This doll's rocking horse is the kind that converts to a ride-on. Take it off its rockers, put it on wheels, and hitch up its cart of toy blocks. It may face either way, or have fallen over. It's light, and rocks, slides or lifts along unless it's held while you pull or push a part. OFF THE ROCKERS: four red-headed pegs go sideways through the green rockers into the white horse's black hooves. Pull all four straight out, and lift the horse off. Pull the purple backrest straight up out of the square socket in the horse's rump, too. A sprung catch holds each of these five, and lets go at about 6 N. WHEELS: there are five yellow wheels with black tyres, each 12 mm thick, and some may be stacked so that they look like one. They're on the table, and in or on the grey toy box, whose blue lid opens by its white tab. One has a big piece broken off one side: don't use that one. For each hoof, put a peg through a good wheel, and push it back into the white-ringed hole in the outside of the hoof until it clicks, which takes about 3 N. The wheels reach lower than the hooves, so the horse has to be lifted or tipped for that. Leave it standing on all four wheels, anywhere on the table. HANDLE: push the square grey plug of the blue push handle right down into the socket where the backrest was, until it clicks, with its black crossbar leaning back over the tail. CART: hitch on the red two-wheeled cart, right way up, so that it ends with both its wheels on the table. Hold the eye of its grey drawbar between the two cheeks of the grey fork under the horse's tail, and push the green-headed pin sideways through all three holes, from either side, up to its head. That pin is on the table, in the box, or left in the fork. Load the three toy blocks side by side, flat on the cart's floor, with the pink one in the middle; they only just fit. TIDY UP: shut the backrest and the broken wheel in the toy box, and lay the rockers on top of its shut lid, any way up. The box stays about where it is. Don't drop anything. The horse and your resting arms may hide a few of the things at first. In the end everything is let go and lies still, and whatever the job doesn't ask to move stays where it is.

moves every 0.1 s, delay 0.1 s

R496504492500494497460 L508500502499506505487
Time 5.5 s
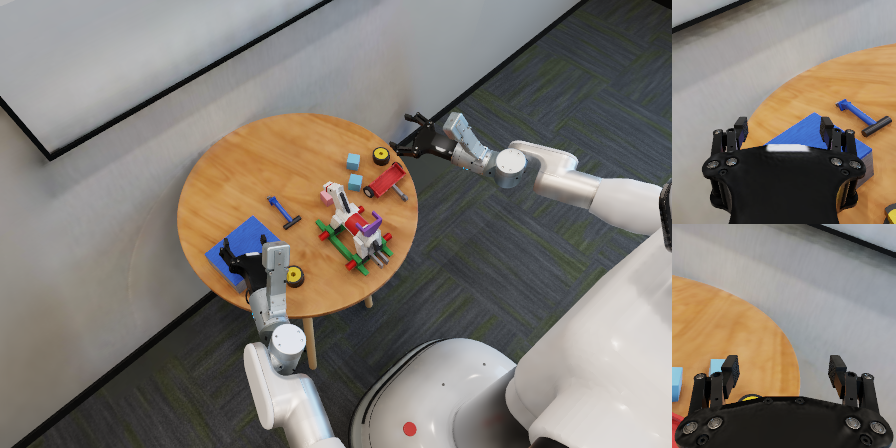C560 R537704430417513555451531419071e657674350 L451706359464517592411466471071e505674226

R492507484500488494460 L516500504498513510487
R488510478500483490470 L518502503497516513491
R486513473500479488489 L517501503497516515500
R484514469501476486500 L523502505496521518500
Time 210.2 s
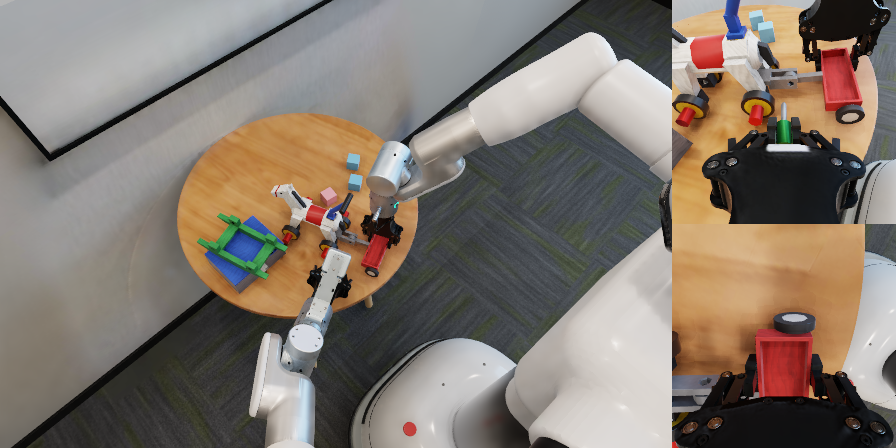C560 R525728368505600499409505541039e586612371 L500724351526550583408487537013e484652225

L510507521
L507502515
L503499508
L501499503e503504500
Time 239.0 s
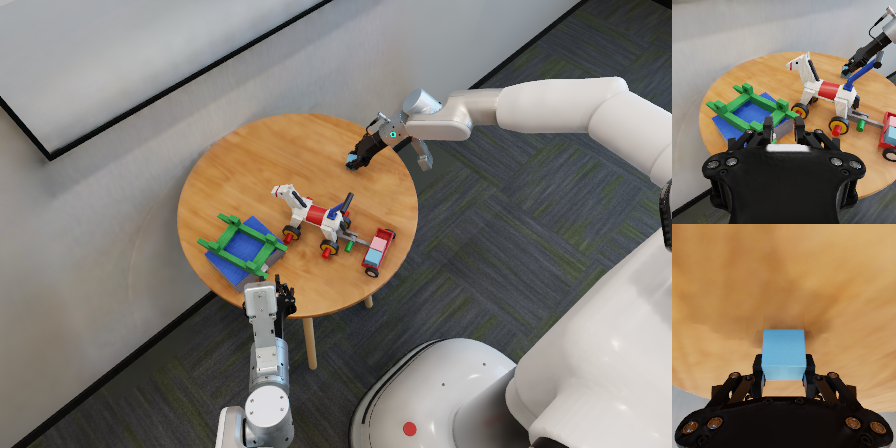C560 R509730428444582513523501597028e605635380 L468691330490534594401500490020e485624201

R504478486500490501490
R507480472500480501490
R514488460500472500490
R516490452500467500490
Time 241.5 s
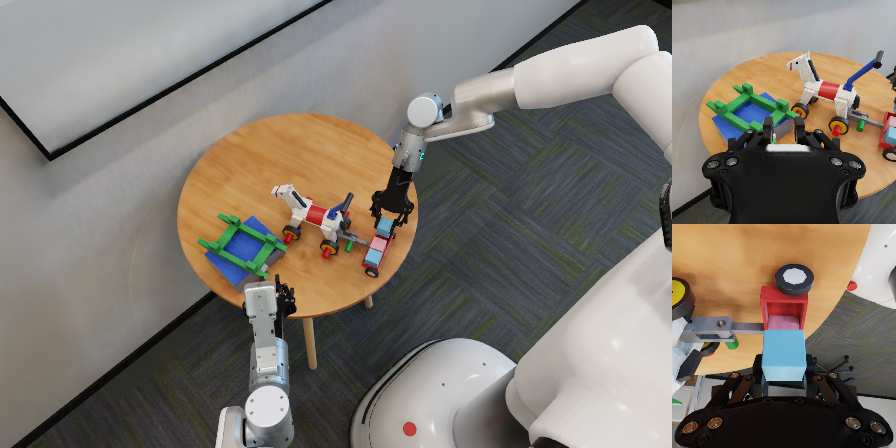C560 R526714369476581447409500542028e607618383 L468691330490534594401500490020e485624201

hold
R500503501
R500506501
R500506500
R500506499
R499507499
R499506499
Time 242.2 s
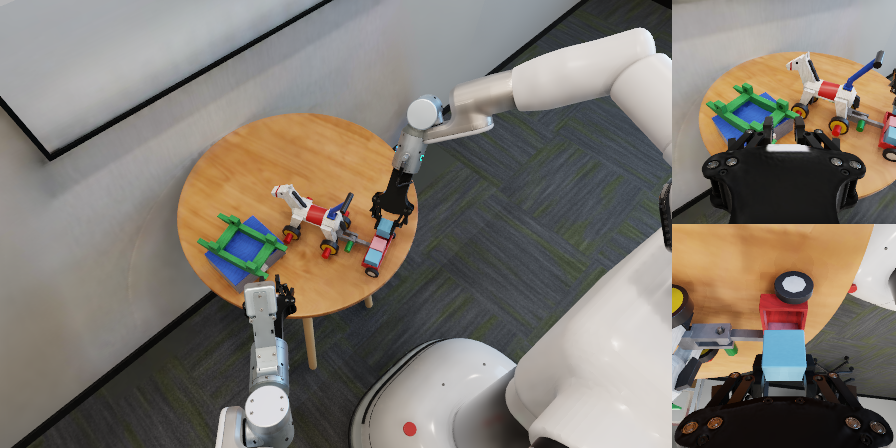C560 R526716369476582448409500542028e607619383 L468691330490534594401500490020e485624201

R499506498
R498506498
R499507497
R499507497
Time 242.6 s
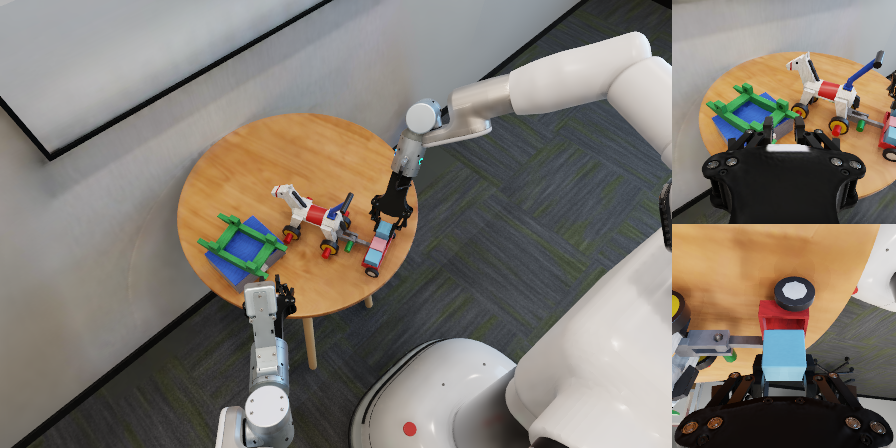C560 R526719369476582448409500542028e606620383 L468691330490534594401500490020e485624201

R499506498
R499506499
R499507500
R500507500
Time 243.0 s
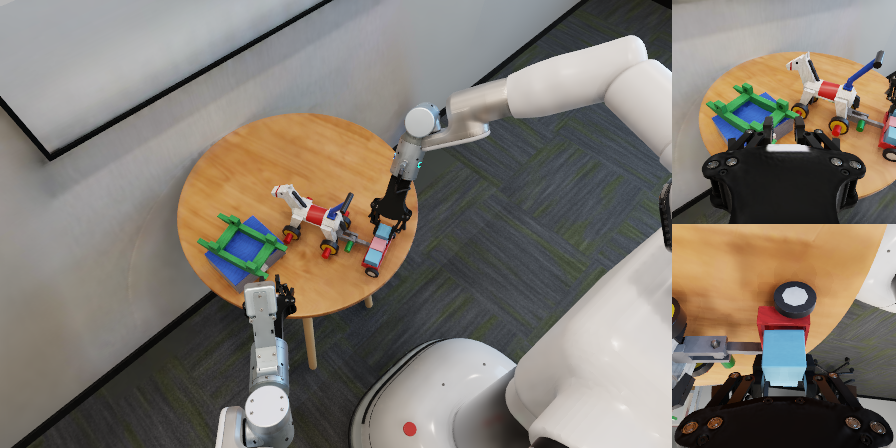C560 R525721368476582447409500542028e605622382 L468691330490534594401500490020e485624201

R500507499
R499507499
R499505499
R499502500
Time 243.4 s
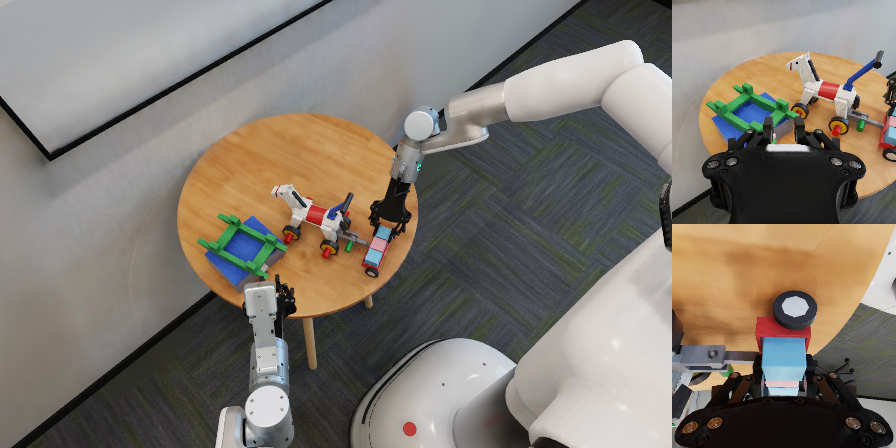C560 R525723368476582447409500542028e605623382 L468691330490534594401500490020e485624201

R499501500
hold
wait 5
R500500500499500500514
R500500500499500500514
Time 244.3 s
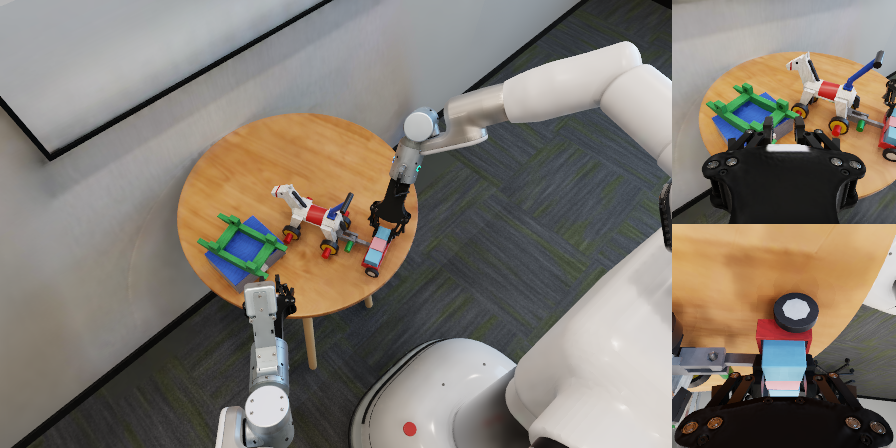C560 R525724368476582447409500542028e604624382 L468691330490534594401500490020e485624201

R500500499499500500511
hold
hold
hold
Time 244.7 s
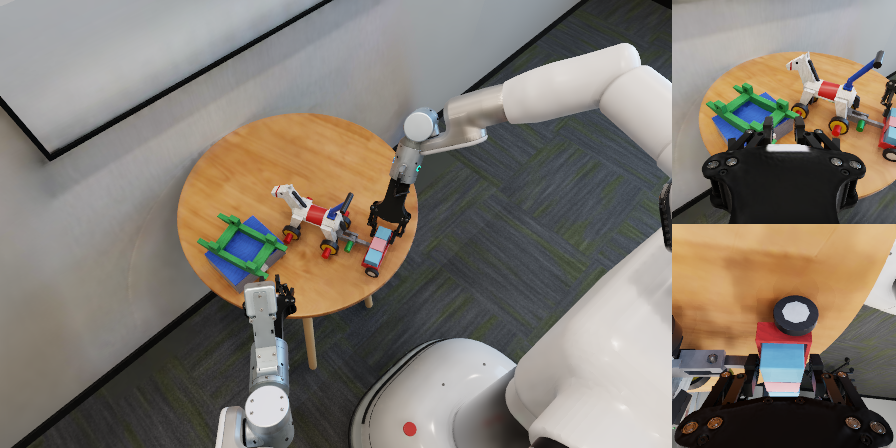C560 R525724368476581447409500542040e605624382 L468691330490534594401500490020e485624201

hold
R501489501
R502481503
R505471512500506501500
R510466517500511502500
R519466527499521503500
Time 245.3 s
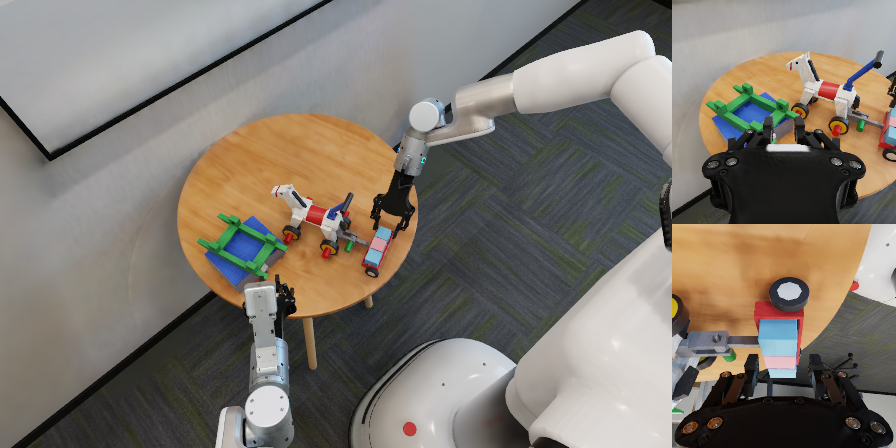C560 R527716370473581447411501546040e611619384 L468691330490534594401500490020e485624201

R525469532497529505500
R531471535496532505500
R532472535496532504500
R530473532496530504500
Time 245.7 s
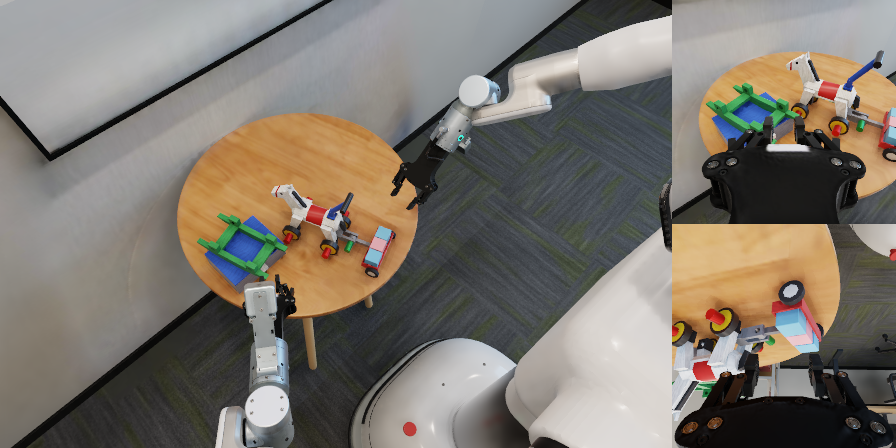C560 R537704383449576460437498578040e635611387 L468691330490534594401500490020e485624201

R528474530496528505500e563500487
R523480524497522504500e549503487
R516483518498517503500
R512487513499513502500
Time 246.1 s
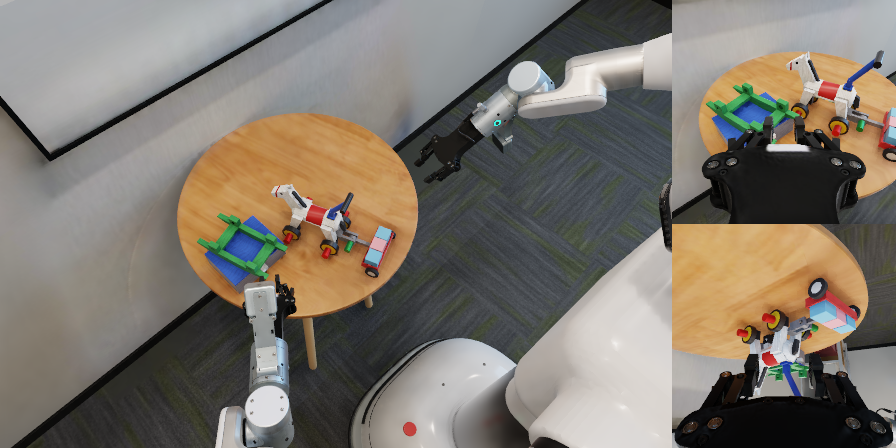C560 R547696394434572478469500595040e657610383 L468691330490534594401500490020e485624201

R509488511499511502500
R505493506499506501500
R501496502
R500498501
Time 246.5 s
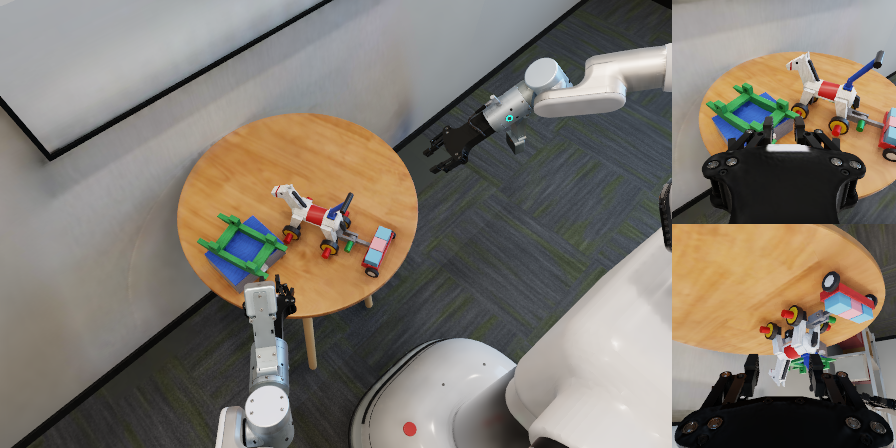C560 R550693397430570486481502598040e664610380 L468691330490534594401500490020e485624201

hold
hold
hold
hold
